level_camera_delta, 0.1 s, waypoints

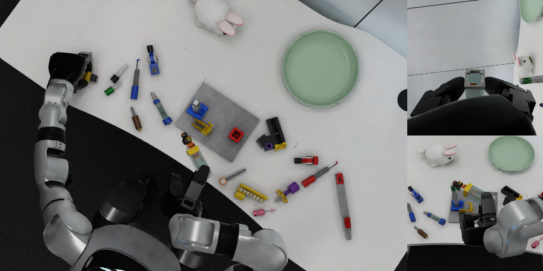R -4 1114 13, 39 3 92, -12 99 2, 23, tips -10 59 134, -11 91 131, -47 33 64. L -309 1383 257, 16 98 -6, 31 1 95, 19, tips 4 69 123, 7 95 130, 44 39 55. Camera 1392, 0 100 7, 100 0 0

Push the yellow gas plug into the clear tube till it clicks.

R496499504503496532477t500500500i500501500m500500500 L501500500500500500481i500500500
